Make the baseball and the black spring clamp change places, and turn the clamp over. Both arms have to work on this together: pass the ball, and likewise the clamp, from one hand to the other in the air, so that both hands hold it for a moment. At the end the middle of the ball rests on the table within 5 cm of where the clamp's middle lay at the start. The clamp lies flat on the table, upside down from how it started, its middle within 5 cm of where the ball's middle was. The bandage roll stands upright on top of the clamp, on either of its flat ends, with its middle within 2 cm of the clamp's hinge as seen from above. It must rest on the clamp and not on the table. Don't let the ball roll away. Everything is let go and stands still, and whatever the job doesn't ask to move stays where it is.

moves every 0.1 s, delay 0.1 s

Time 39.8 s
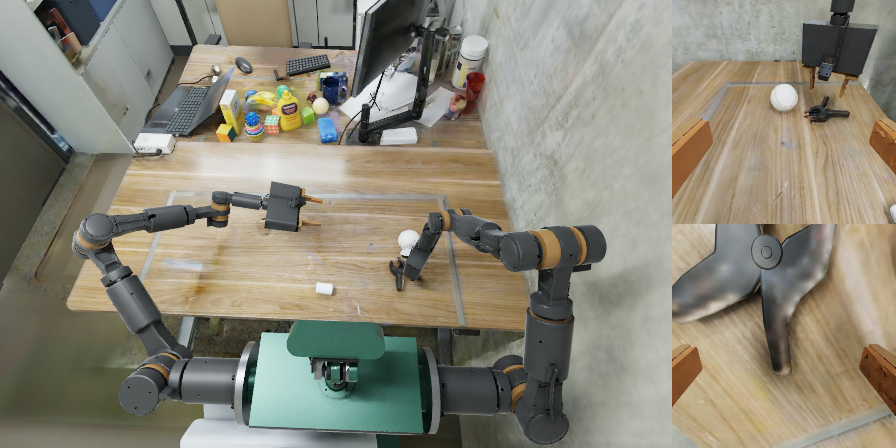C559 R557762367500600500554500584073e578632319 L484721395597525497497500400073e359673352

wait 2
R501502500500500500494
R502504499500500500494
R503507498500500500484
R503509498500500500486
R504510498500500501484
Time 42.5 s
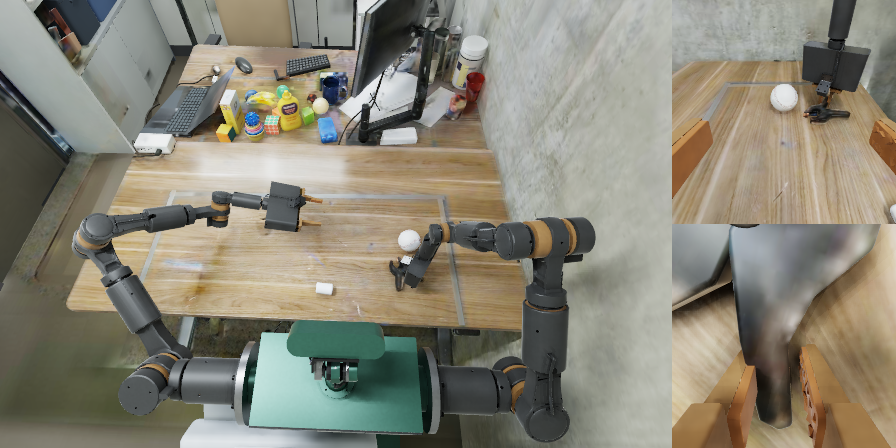C559 R559773366500600501554500584017e579636326 L484721395597525497497500400073e359673352

R500496500
R500492500
R500489500
R500488500
R500487500
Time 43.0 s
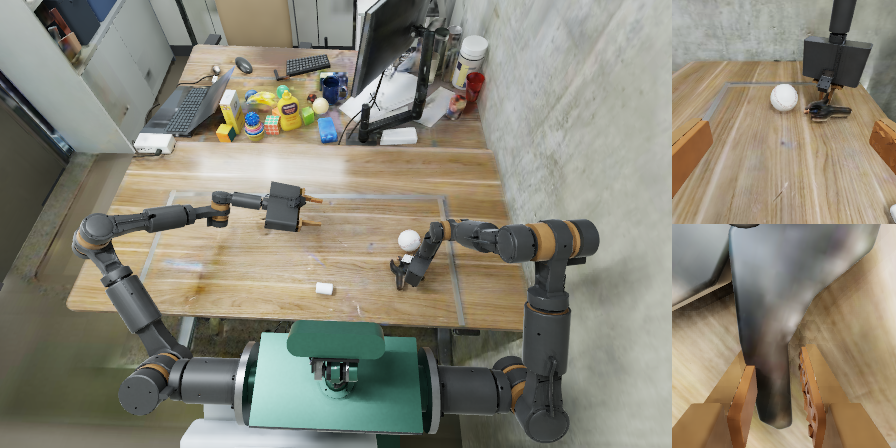C559 R559770365500600501554499584017e579635324 L484721395597525497497500400073e359673352

R500490501
R500494501
R500497500
hold
hold
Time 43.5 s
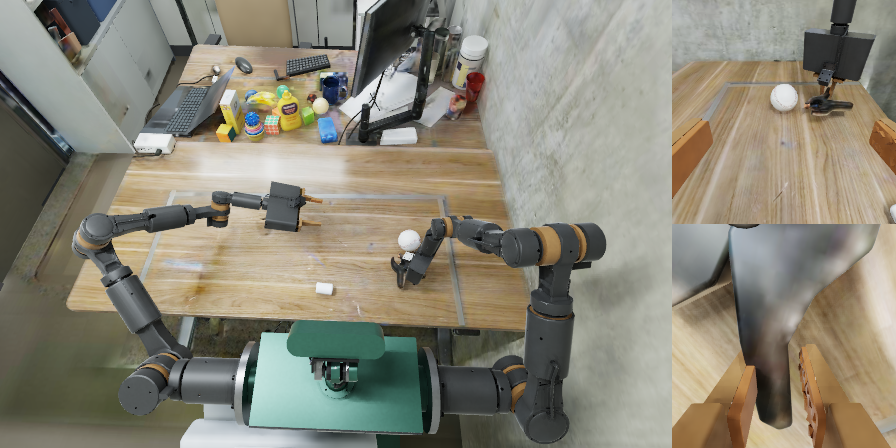C559 R559766366500600501554499584017e579633321 L484721395597525497497500400073e359673351

hold
L500499499498500499500e500500500
L500496495491499498500e499500499
L501494490484497496500e496501498
L502491485477496494500e494502497
L502489481471496493500e493502497
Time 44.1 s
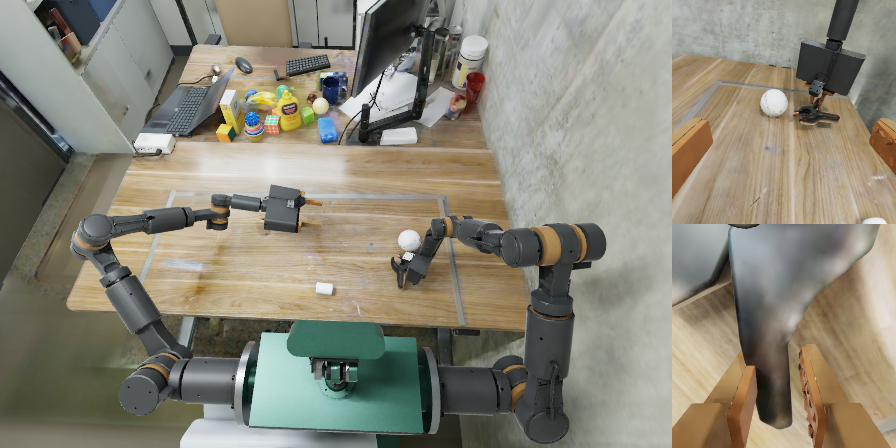C559 R559766366500600501554499584017e579633321 L484720392598521496500482402073e358673351

L502488480467496492500e493502496
L501486479464496492500e492502496
L500485479463497492500e491503495
L499486480463498492500e491503496
L499487481463498492500e491503495
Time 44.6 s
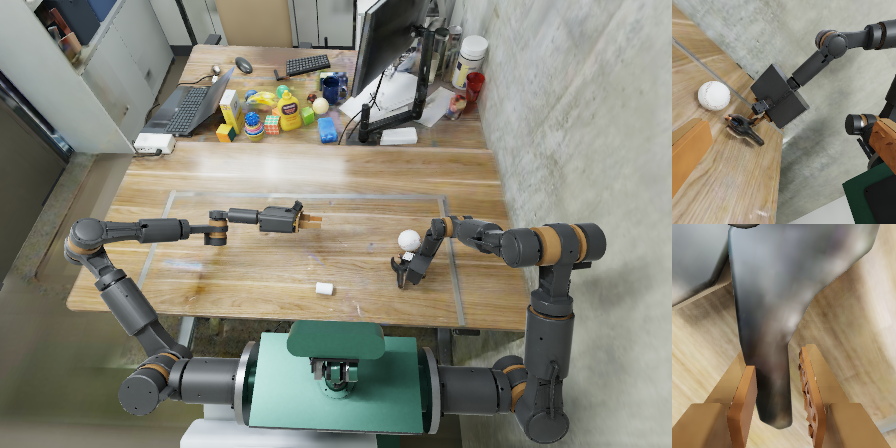C559 R559766366500600501554499584017e579633321 L484713381600505495501423436073e353674349

L498488483465499493500e492503495
L497489485470500494500e492502496
L498491488475500495500e494502496
L498494492481500496500e496502497
L499496496490500498500e497501498
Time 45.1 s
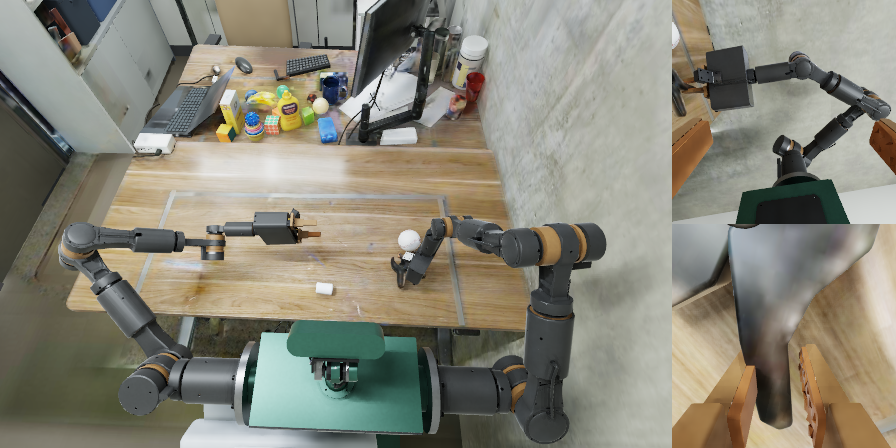C559 R559766366500600501554499584017e579633321 L483707373600493497493401489073e350675347

L500498498497500499500e499500499
hold
hold
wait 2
R499501499499500501490e501501502
R494501496497499503490e502501503
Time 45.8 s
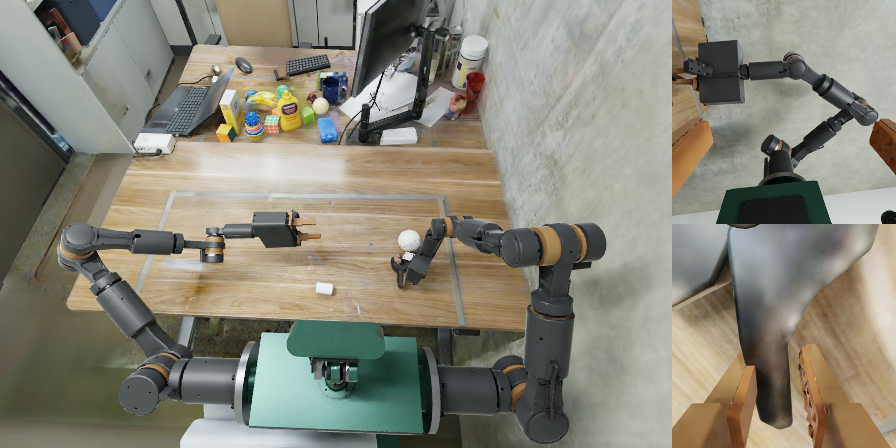C559 R559766365500600501554500584017e579633321 L483706372600492497491400495073e349676347

R487501492496499505490e502502504
R480501488494499507490e503503505
R474500485492499510490e503504507
R469499484491499513490e504505508
R464496483491498515490e505505509
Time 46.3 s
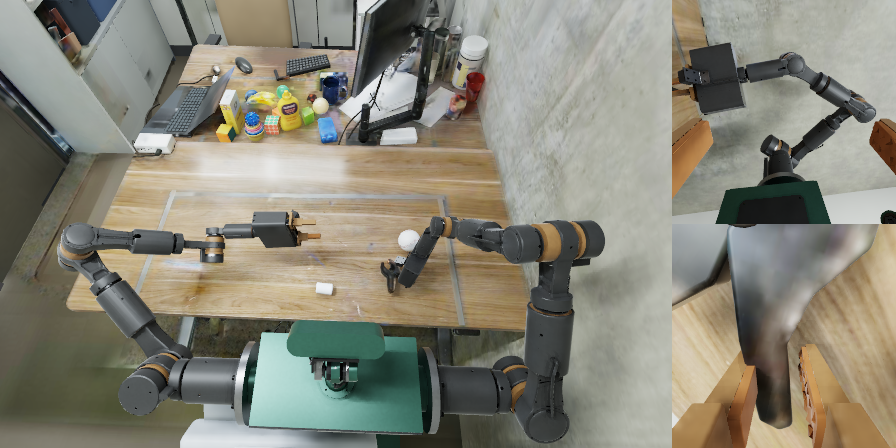C559 R548766360485598490551517585017e581634324 L483706372600491497491400495072e349676347

R460492484491498517490e505506510
R456487486491499519490e505507511
R454482489492499521490e506507511
R453477494494499524490e506508511
R454473499496501525490e506508512
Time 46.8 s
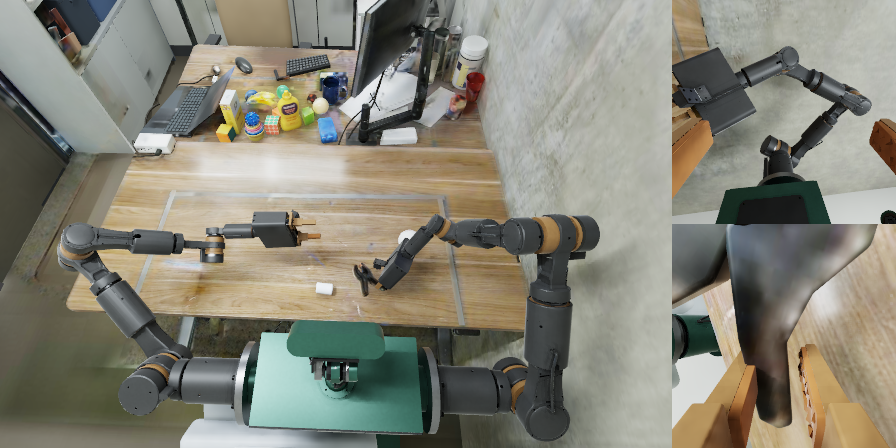C559 R523759353450583475535546581016e584638329 L483706372600491497491400495072e349676347

R457469505497502525490e506509512
R460466511499503525490e506509512
R465465516501505525490e506509511
R471464520502506524490e506509511
R477465524503507522490e505509510
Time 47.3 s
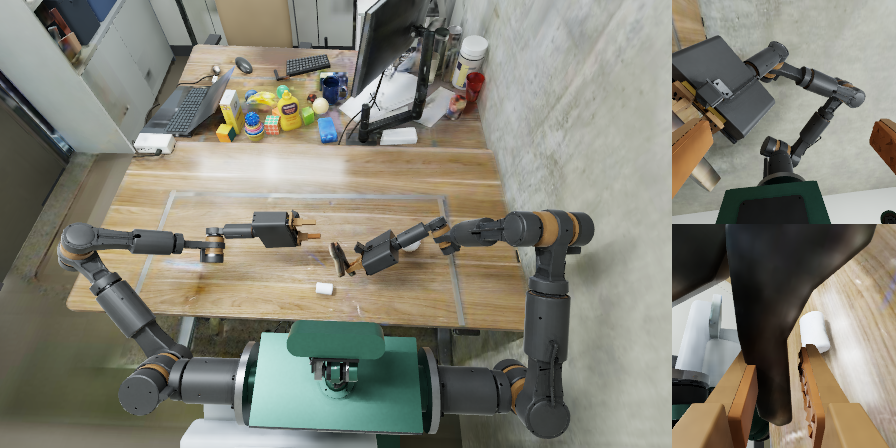C559 R502742358418553477515558580016e587642335 L483706372600491497491400495072e349676347

R482467527504508520490e505509510
R488471528505508518490e505508509
R493474526505508515490e504507507
R497479523504508512490e504505505
R499483519504507510490e503505505
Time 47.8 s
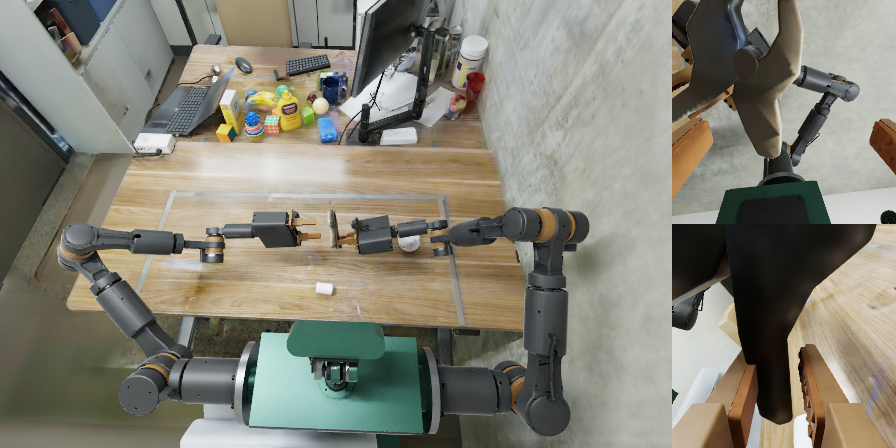C559 R494722374402518496506553585016e590647340 L483706372600491497491400495072e349676347

R500489514503506507490e502504503
R500494508502503504490e501502502
R500498503e500501501
hold
hold
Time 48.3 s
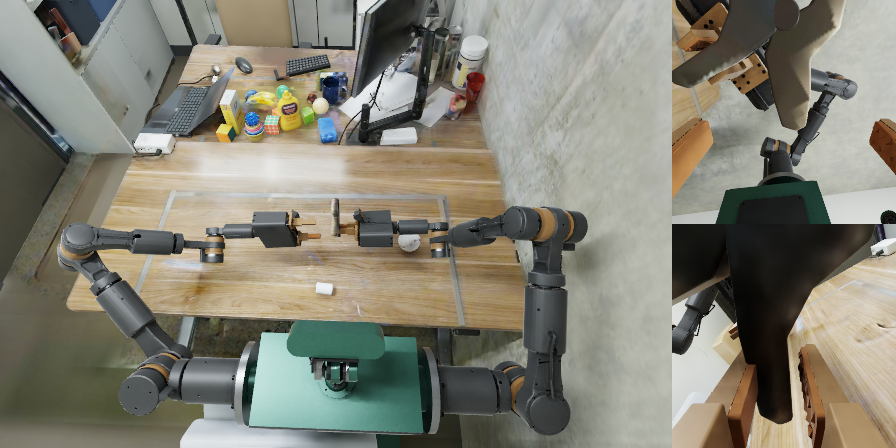C559 R494718379400509503507550586016e591648341 L483706372600491497491400495072e349676347

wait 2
L502500500
L504500501
L507499500499500501495
L510499499499500501495
L507500499500500500491
L506500500500500500489
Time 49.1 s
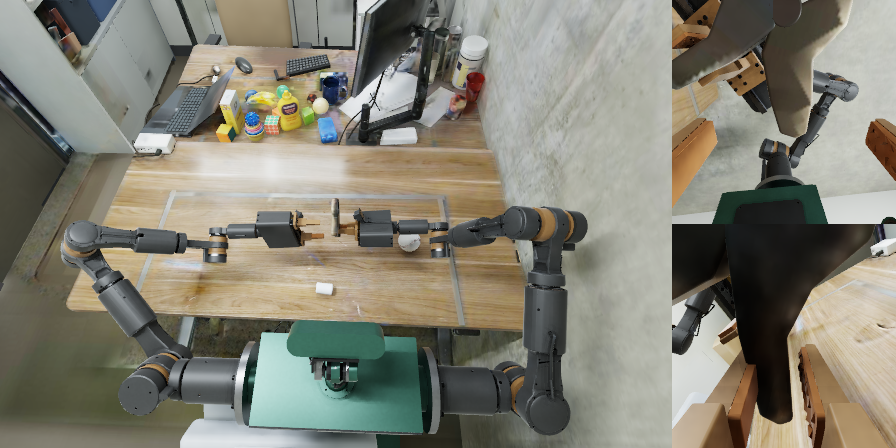C559 R494718379400509503507550586016e591648341 L486705372600492498492400496066e351675348

L507499500499500500489
L507499499500500500492
L507499499500500500489
L507500500500500500491
L506500500
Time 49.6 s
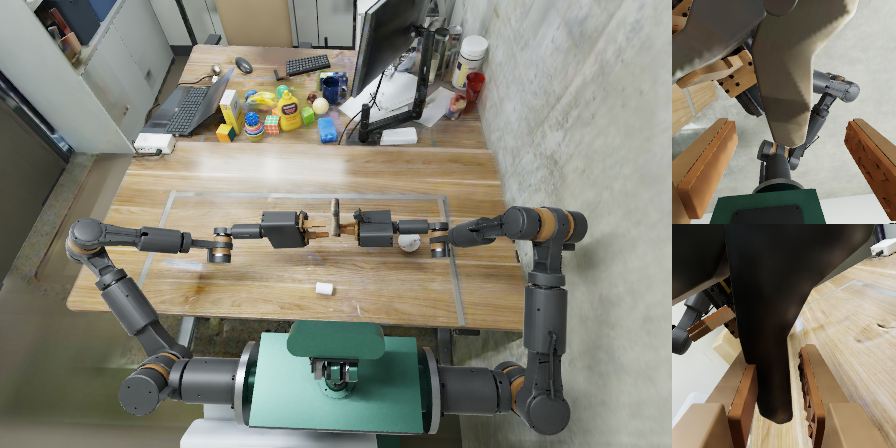C559 R494718379400509503507550586016e591648341 L490705371600492498492400497048e354674349

L505500500
L505500500
L504500500
L504500499
L504499500
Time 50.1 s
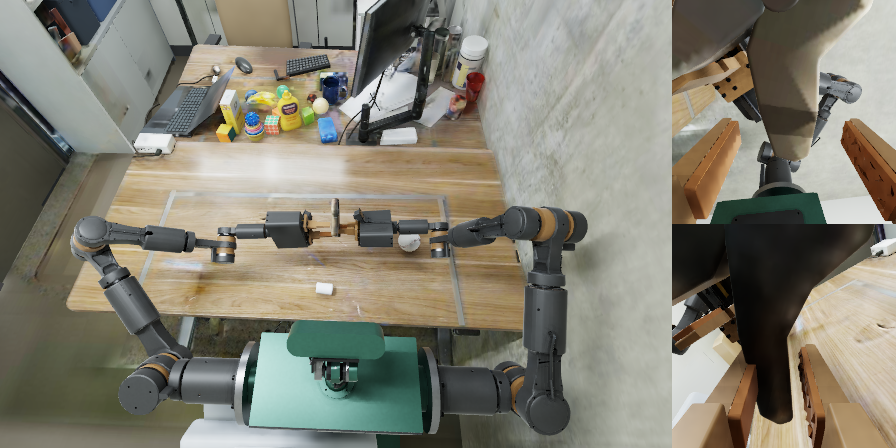C559 R494718379400509503507550586016e591648341 L492705371600492498492400497046e356673350

L503499500
L502500500
L502500500
L502500500
L502500500
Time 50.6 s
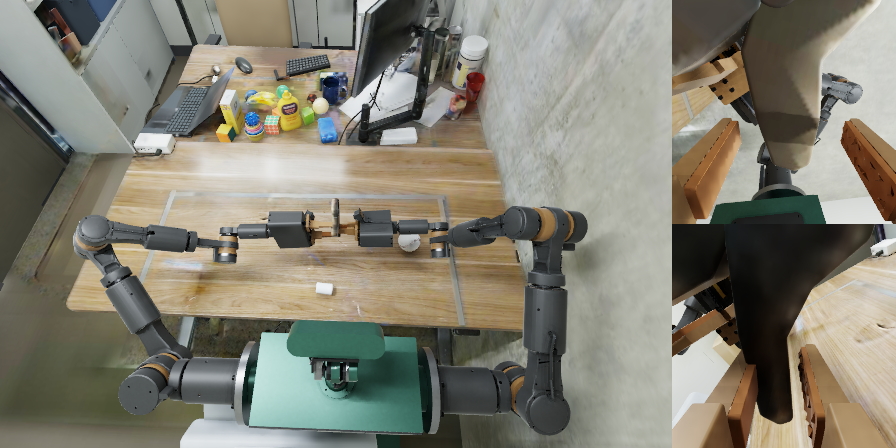C559 R494718379400509503507550586016e591648341 L493704371600492498492400497046e358673351

L503500500
L503500500
L502500500
L502500500
L502500500
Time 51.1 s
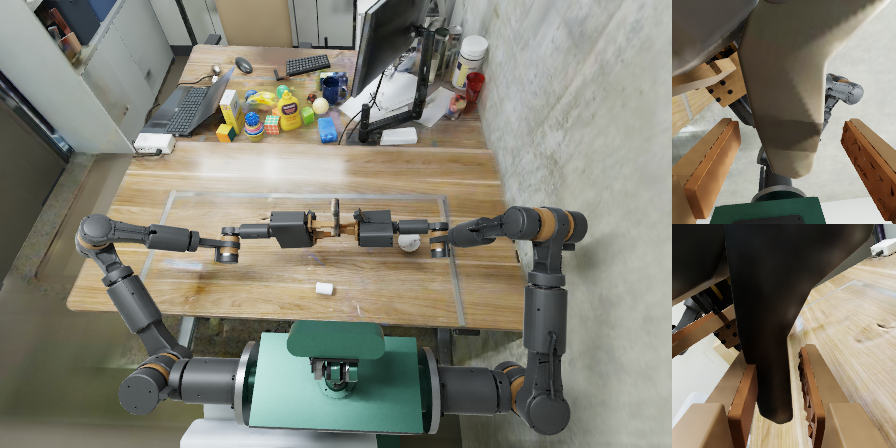C559 R494718379400509503507550586016e591648341 L495704371600492498492400497046e359673351

L502500500
L502500500
L502500500
hold
L501500500499500500495
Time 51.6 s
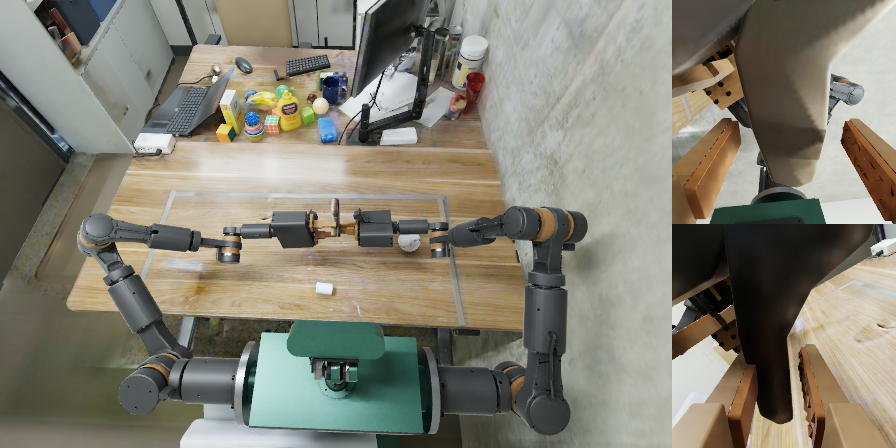C559 R494718379400509503507550586016e591648341 L496704371600492498492400497046e360673352

L501500500499500500495
L500500500500501500489
L500500500500500501489
L500500500500500501489
L500499499500501500489
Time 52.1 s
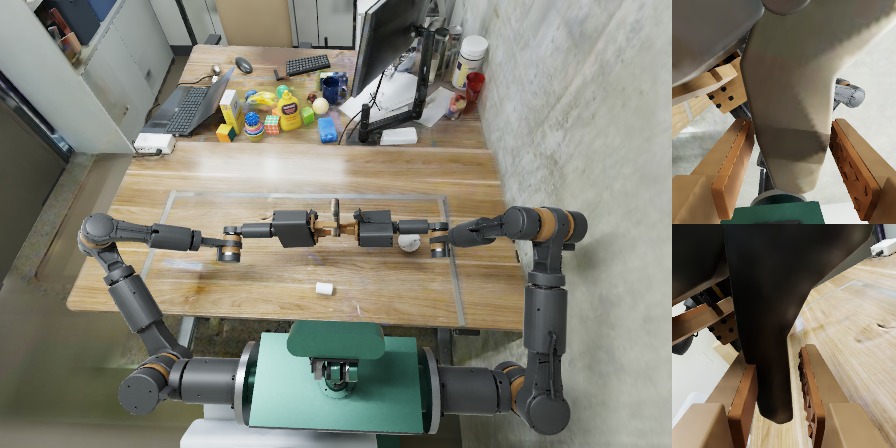C559 R494718379400509503507550586016e591648341 L496705371600492498492400497031e360673352

L500500500500500500489
L500500500500500500489
L500500500500500500489
L500500500500500500495
L500500500500500500495
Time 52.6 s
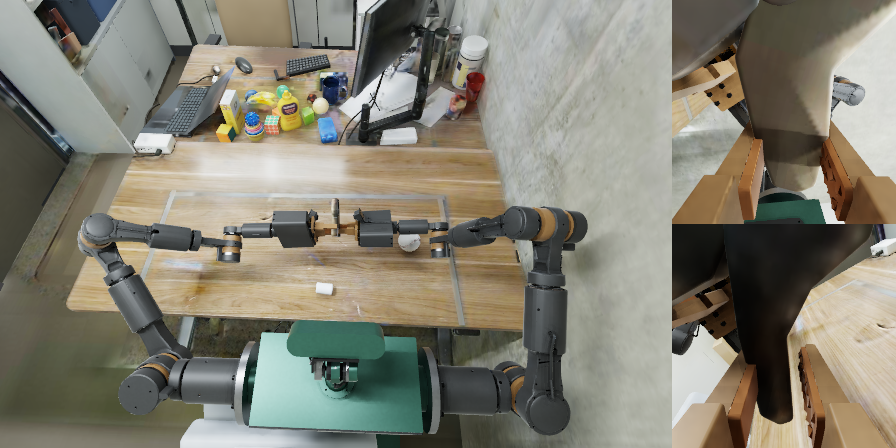C559 R494718379400509503507550586016e591648341 L496704371600492497492400497021e360673352

L500500500500500500495
L500500500500500500505
hold
hold
R500500500500500500519
R500500500500500500519
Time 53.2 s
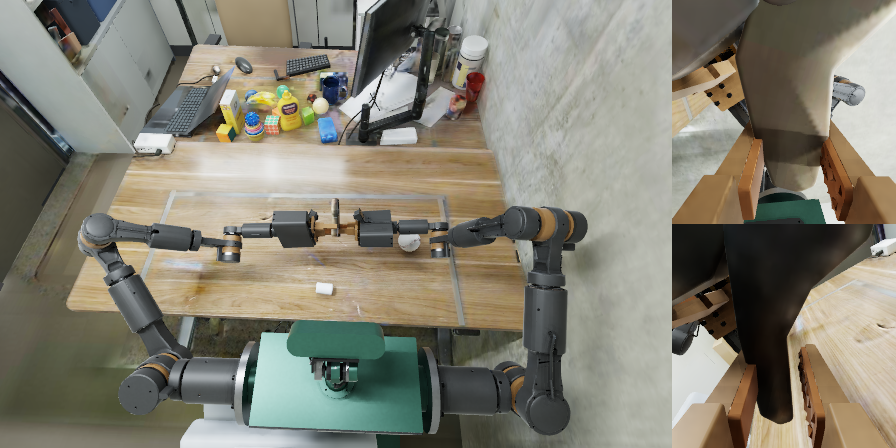C559 R494718379400509503507550586019e591648341 L496704371600492497492400497021e360673352

R500500500499500500512
hold
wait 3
R502500500
R504499500
R506498500
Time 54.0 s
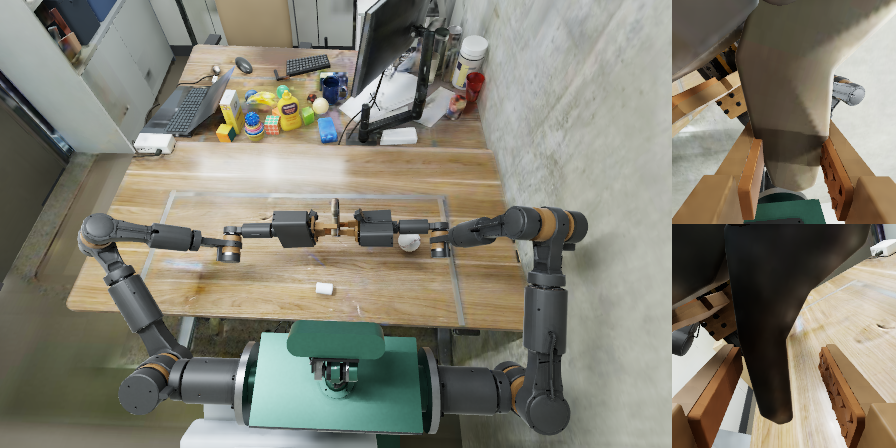C559 R494717380400508503507550586035e591648341 L496704371600492497492400497021e360673352

R507498501
R506499501
R504499500
R505496500500500500513
R507493500500500499513
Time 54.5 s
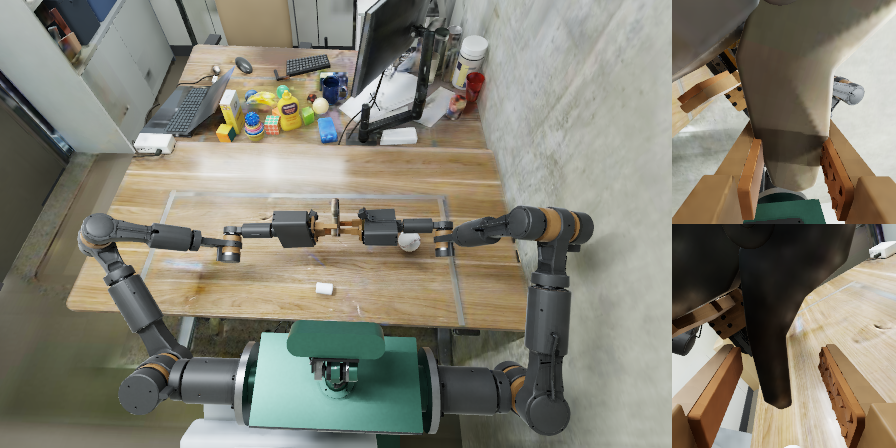C559 R497716380400508503507550586038e593647340 L496704371600492497492400497021e360673352

R508492500500500500523
R507491500500500500517
R505493500500500500516
R503495500501500500508
R502498500
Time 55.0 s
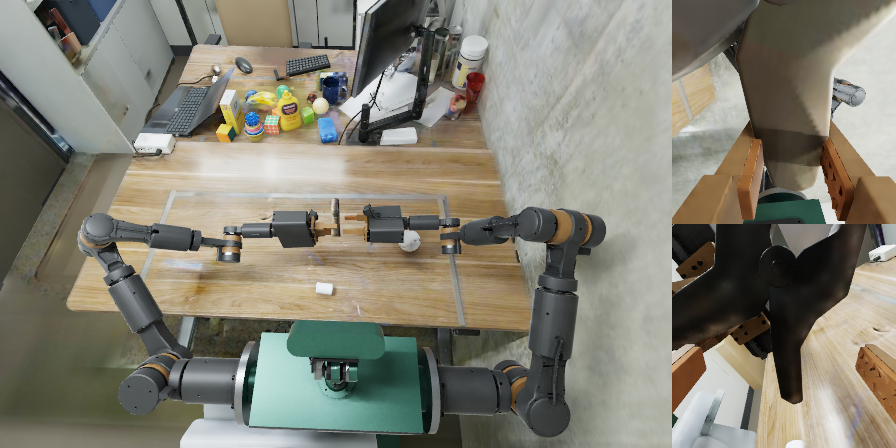C559 R500712380400508503507550587070e596644338 L496704371600492497492400497021e360673352

hold
hold
hold
R503502498501500498500e500496496
R512507494504499491500e498486485
R526513490509499482500e496474469
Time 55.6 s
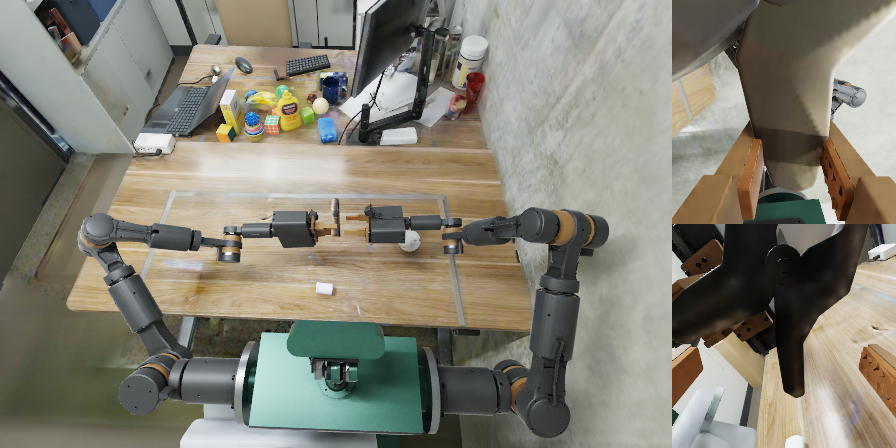C559 R502713379401512503508548587072e595642334 L496704371600492497492400497021e360673352

R541515490513500476500e496466456
R555513494514502472500e495464446
R565508498515504472500e495467441
R570502500514505474500e495473441
R566497500512507478500e496479445
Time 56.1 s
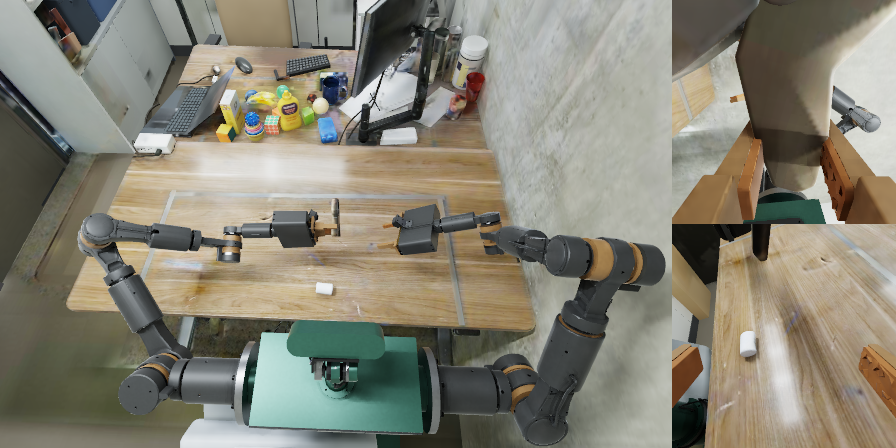C559 R530720374418556514528518594072e593626311 L496704371600492497492400497021e360673352

R553493501510507483500e497486455
R532494500506504490500e498493473
R511497500502501497500e499498490
hold
hold
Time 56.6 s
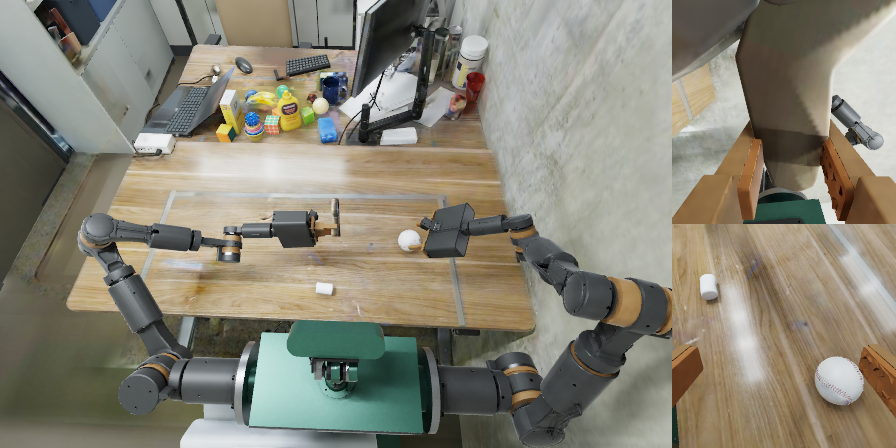C559 R549719374433570527537500593072e591620294 L496704371600492497492400497021e360673352

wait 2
L500502501501500500500e501500500
L501506504503501502500e505498502
L503513509505502505500e510495503
L503520513508503507500e515493505
L502527515511504509500e520491505
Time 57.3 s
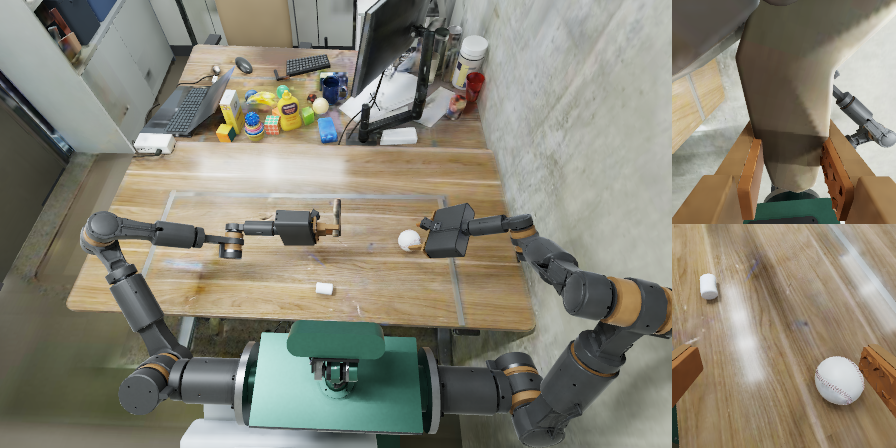C559 R549719374434570526537500593072e591620294 L497709373600497494497400491021e364672353

L501534516512506512500e524489506
L497541517513507515500e527489506
L491548520514508518500e530488505
L483553522515510522500e533488504
L474556524515510525500e534488503
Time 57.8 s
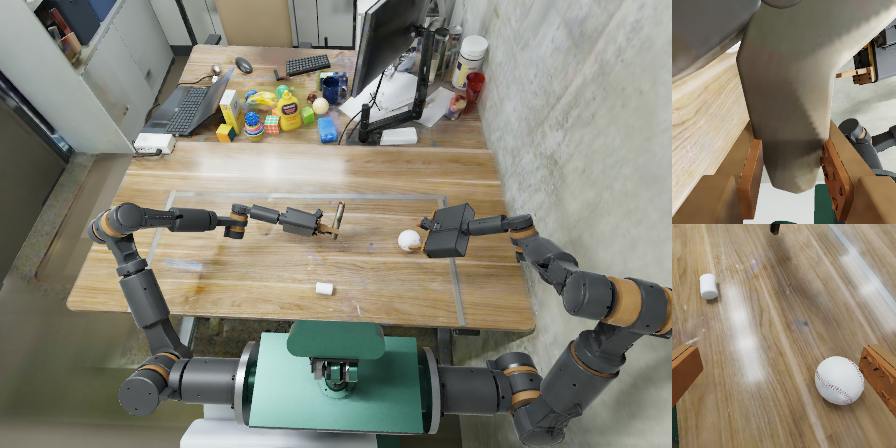C559 R549719374434570526537500593072e591620294 L495731383595527484520409465021e378666356

L463555527514510528500e534489502
L452552530513510530500e535490501
L443545534512509532500e535491500
L436535536511507533500e533492498
L432523537511506532500e531493497
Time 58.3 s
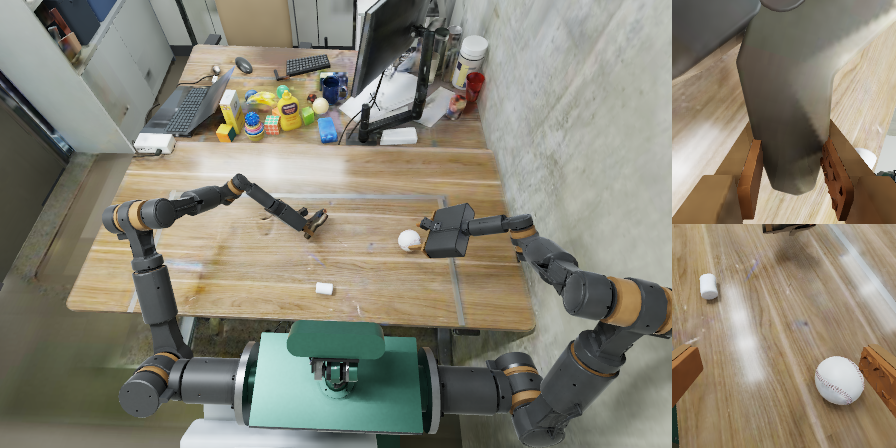C559 R549719374434570526537500593072e591620294 L470759400561577482553443437021e396661356

L431512537510504531500e528494497
L434501535509502528500e525495496
L441492530508501525500e521496496
L452488524506500521500e517497497
L467488517505500514500e513499498
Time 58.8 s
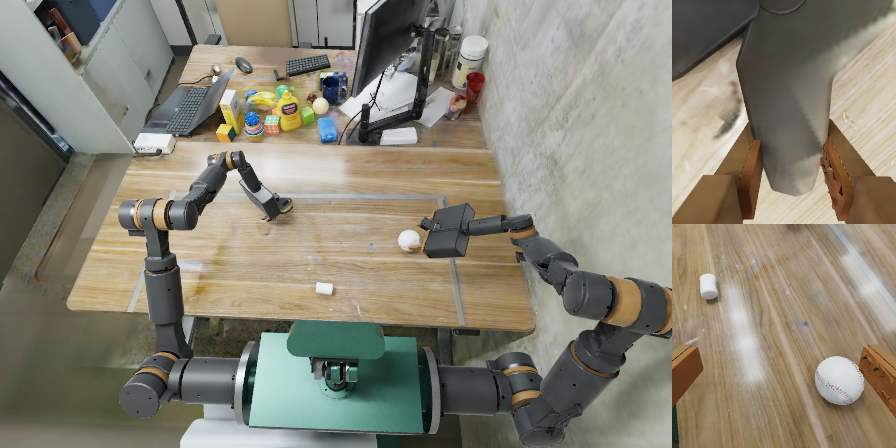C559 R549719374434570526537500593072e591620294 L435763419512599496568489427021e409658354

L481492510503500508500e507499498
L493497504501500503500e502500500
hold
hold
hold
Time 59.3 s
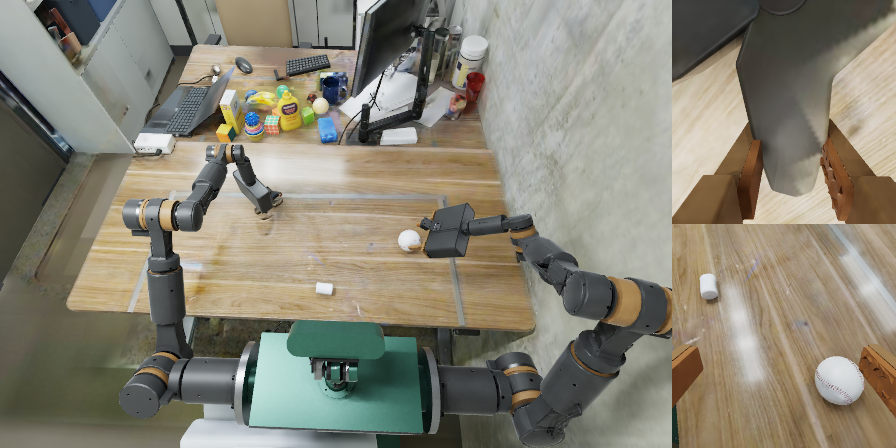C559 R549719374434570526537500593072e591620294 L428760423501600500568499427021e412658353

hold
L500502500
L500504500
L501508500
L500512500
L500513499
L500513499
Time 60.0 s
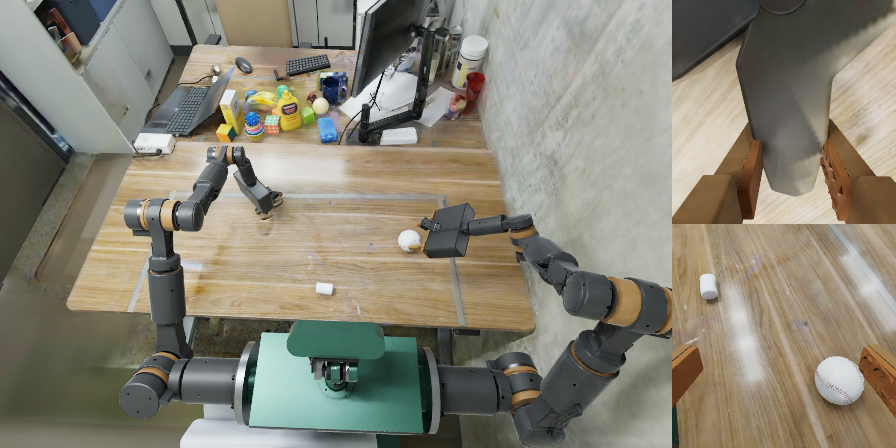C559 R549719374434570526537500593072e591620294 L428762424501600502568501427021e412659354

L500513499
L500513500
L500512500
L500513499
L501510499
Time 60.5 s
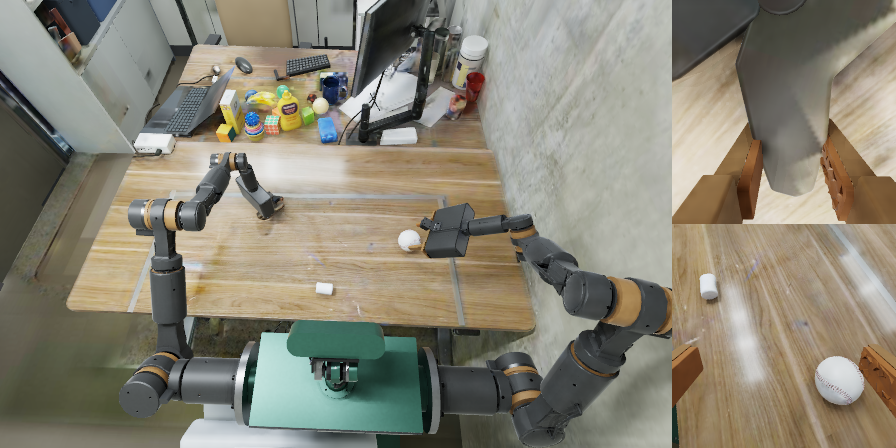C559 R549719374434570526537500593072e591620294 L428769424501600502568501427021e413662355

L501508499
L500506500
L500504500
L500502500500500500525
L500500500500500500525
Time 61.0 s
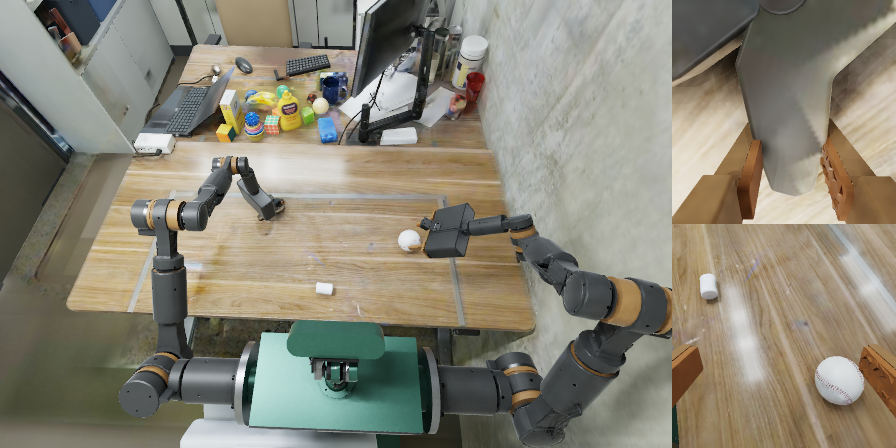C559 R549719374434570526537500593072e591620294 L428772424501600502568500427025e413663356

L500500500500500500516
L500500500500500500505
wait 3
L500498500
L500496500
L500492500
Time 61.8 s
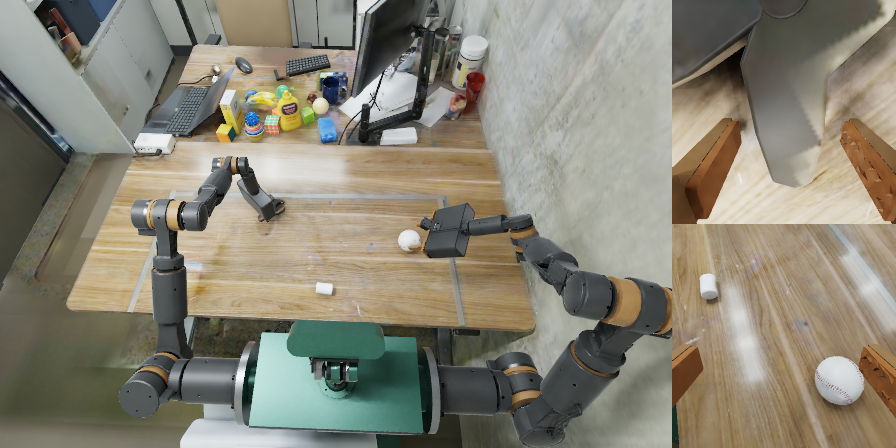C559 R549719374434570526537500593072e591620294 L428772424501600502568500427045e413663356

L500490500
L500489501
L500488501
L501488502500500500508
L502489503500500500508
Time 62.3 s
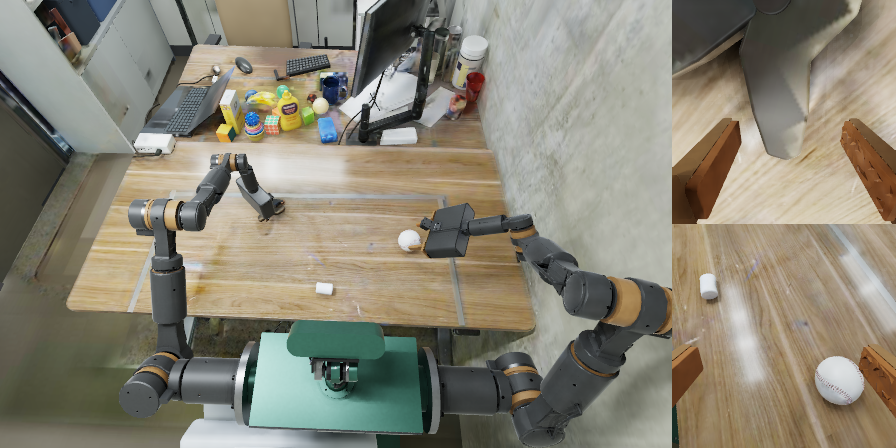C559 R549719374434570526537500593072e591620294 L428768423501600500568499427048e413661355

L502489503500500500511
L502489502500500500508
L503489503500500500510
L503490503500500500507
L501493502501500500506
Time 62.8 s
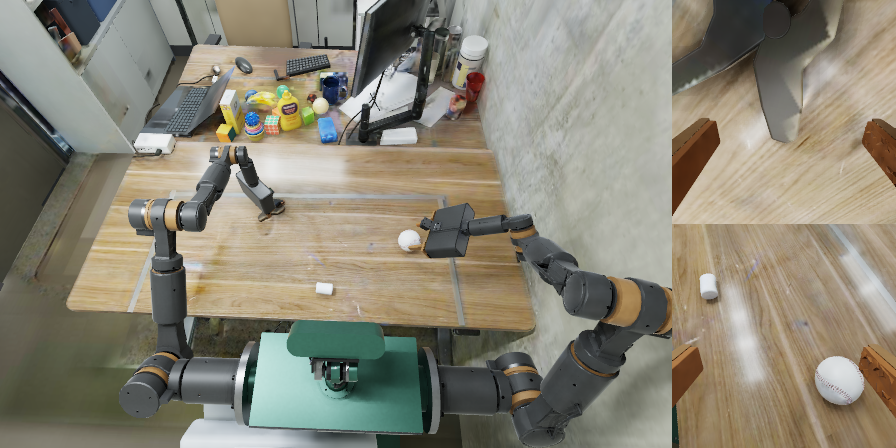C559 R549719374434570526537500593072e591620294 L430762424501600500568499427067e413661355

L501495501
L501497501
hold
hold
hold
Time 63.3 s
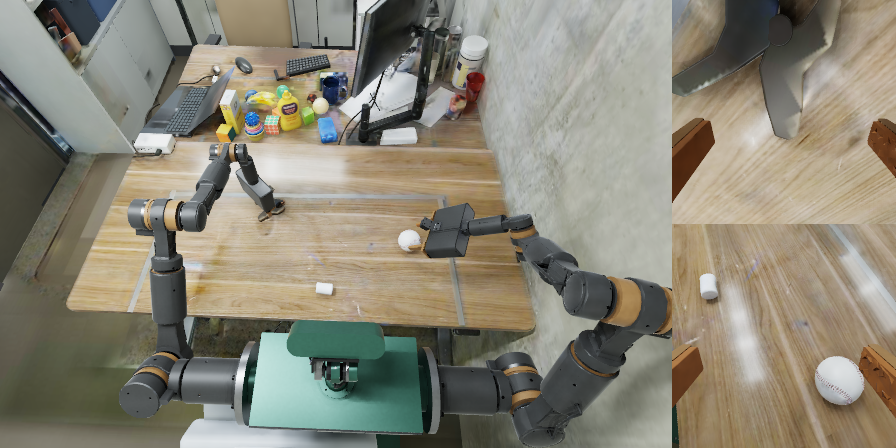C559 R549719374434570526537500593072e591620294 L430760425501600501568500427071e413659354

L503502495499501499500e497499500
L512506484497503495500e487495498
L525508470496507491500e475491496
L536505458496512487500e464488494
L544498450496515485500e459488492
L547489448499517484500e458490490
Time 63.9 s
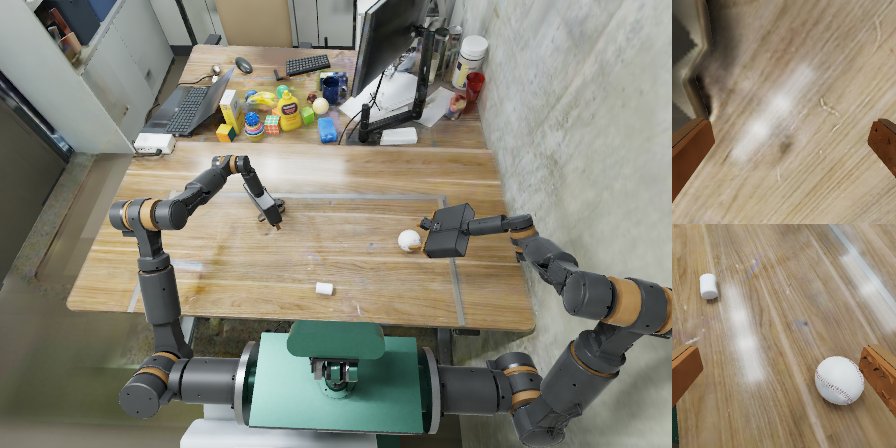C559 R549719374434570526537500593072e591620294 L442763410515599493556486419071e402656352

L543482451501516485500e460491489
L533480460502513488500e468495490
L520486476502509493500e480497494
L507494491501503498500e493499498
hold
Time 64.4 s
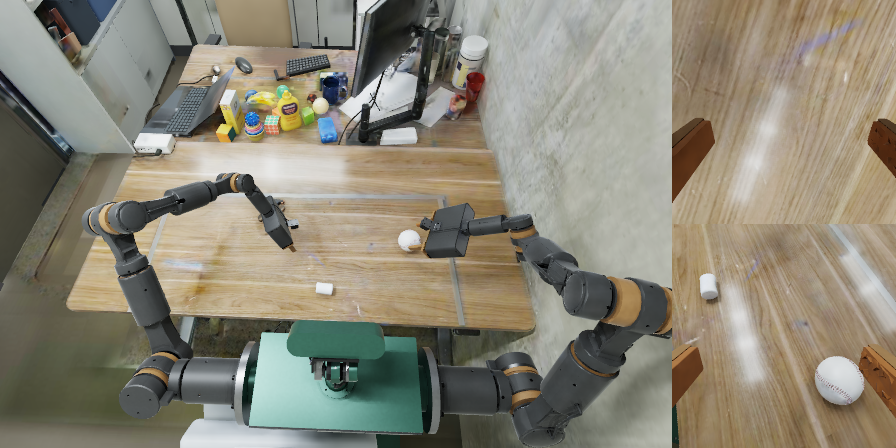C559 R549719374434570526537500593072e591620294 L458756388532594488532478408071e386653349

hold
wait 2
L502503498500501499500e497503502
L508511491501504496500e491509505
L517519481503508493500e483517508
L524522472504510489500e477524510
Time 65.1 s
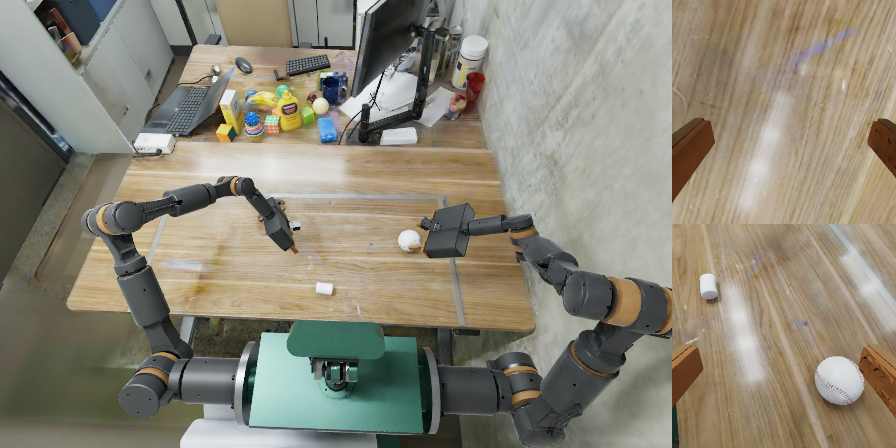C559 R549719374434570526537500593072e591620294 L461758387536593490527479406071e382655349

L531519465505511486500e473530511
L535512460506512483500e470534510
L536502458508511480500e469536507
L534492459509509480500e469536504
L530484462508508480500e472535502
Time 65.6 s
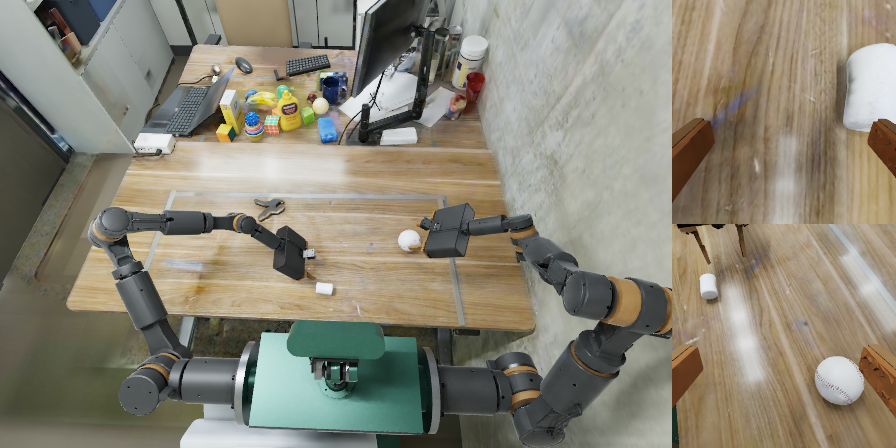C559 R549719374434570526537500593072e591620294 L479763367561578492501489401071e368671354

L523479468507505482500e476530500
L515480476506503486500e482522498
L509487486503502492500e490513499
L503496495e497505500
hold
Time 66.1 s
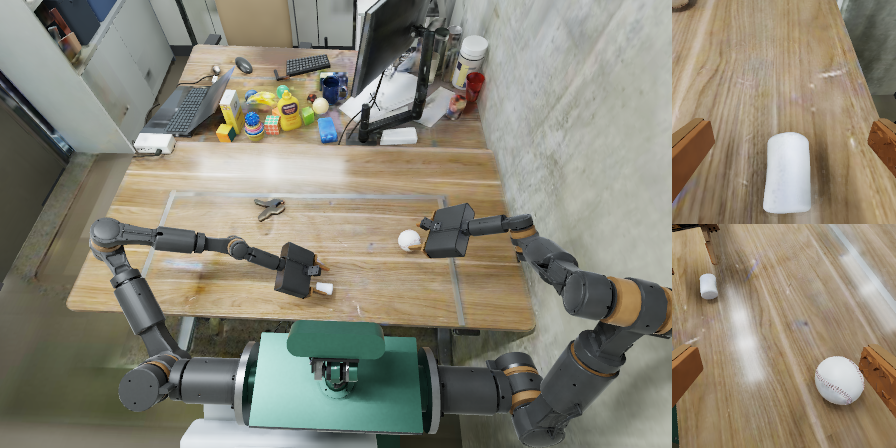C559 R549719374434570526537500593072e591620294 L488755353579561493491500400071e358683355

hold
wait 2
L500503500
L499505500
L499508500500501500496
L499511500
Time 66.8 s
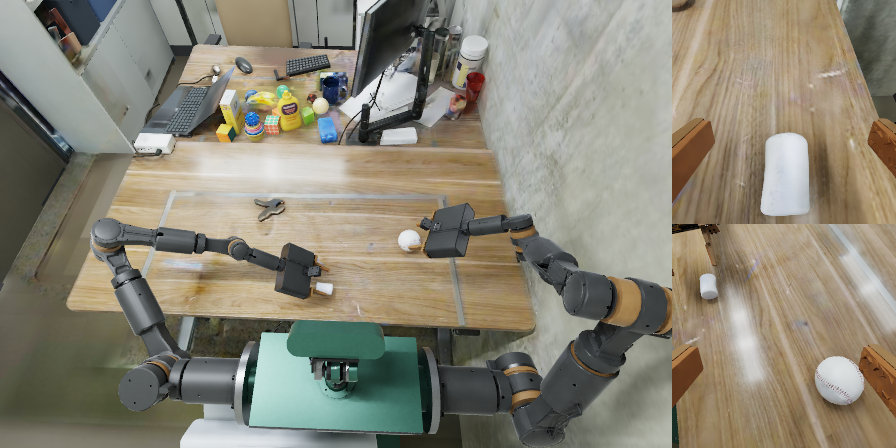C559 R549719374434570526537500593072e591620294 L488756353579561493491500400070e358685355

L499513499500501499494
L499513500500502499495
L499513500500502500494
L499513500
L499512500500500500494
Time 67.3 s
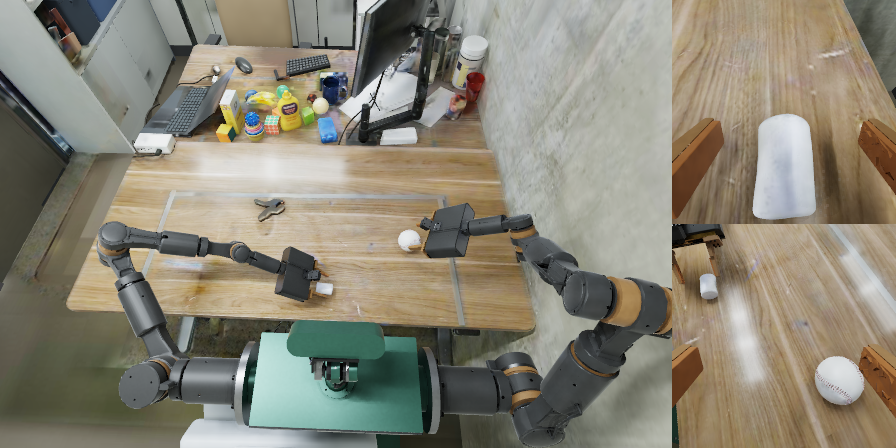C559 R549719374434570526537500593072e591620294 L487763353579561491488500401061e357692357

L500511500
L500510500499501500494
L500510500500501500495
L500510500500500500494
L500510499
